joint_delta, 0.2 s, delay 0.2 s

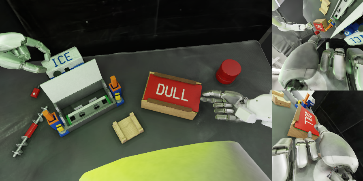R joints 95 -64 -48 89 42 7 -15, 444 -246 86, 42 91 -5, 8 1 100, 25, tips -47 -76 198, -44 -109 197, -25 -78 96, -5 -80 91, 14 -87 81. L joints 73 -52 34 64 -88 51 18, 539 244 271, -26 -63 -74, 96 -12 -24, 32, tips -48 74 196, -46 114 196, -26 76 99, -5 79 94, 13 84 83. Camera 167 43 784, 44 -7 -90, -16 -99 0

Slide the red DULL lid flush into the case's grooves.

R527466495518485499475502i500500500r500500500 L500500500500500500500502t500500500i500499500r500500500
